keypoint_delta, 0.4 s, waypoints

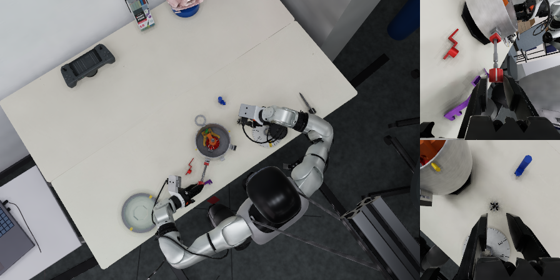R 131 1380 357, -50 86 12, 21 -2 98, 30. L -52 1377 103, 72 45 53, 61 -78 -16, 24. Camera 1440, -1 98 20, 100 1 0

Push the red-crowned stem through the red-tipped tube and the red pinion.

R500500500501500504500500495 L505500513493509502506492498
